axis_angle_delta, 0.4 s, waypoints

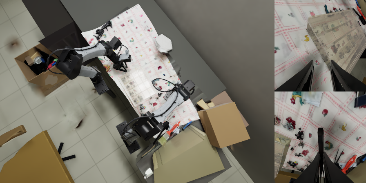R 366 -156 89, -1 1 -100, 50 -87 -1, 8. L 217 187 59, 32 -63 -71, -49 -75 44, 37. Camera 119 -153 1016, 9 16 -98, 87 -50 0

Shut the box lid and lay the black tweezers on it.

right gripper: 0.5
left position: 0.9 1.1 0.1; rotation: 0.03 0.77 0.63 32.9; gripper: 3.6
